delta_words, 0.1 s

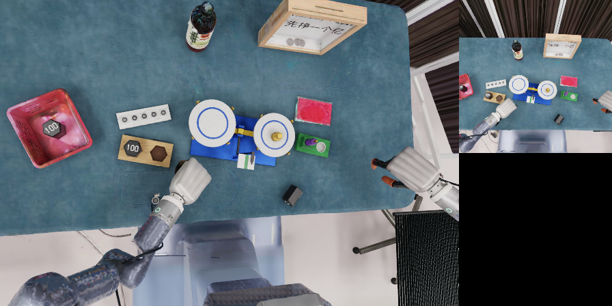R 621 742 -9, -18 97 -18, -71 0 70, 33, tips -14 95 124, -27 129 139, -29 76 89, -43 78 74, -58 79 61. L 108 882 -31, 9 99 -9, 75 0 67, 19, tips 4 97 116, 25 115 141, 23 80 76, 40 82 68, 57 81 60. Camera 894, 25 97 5, 97 -25 0

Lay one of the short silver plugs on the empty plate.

R right 0 tipaway 0 open 6t500501499i500499500 L left 1 near 1 close 19i500500500
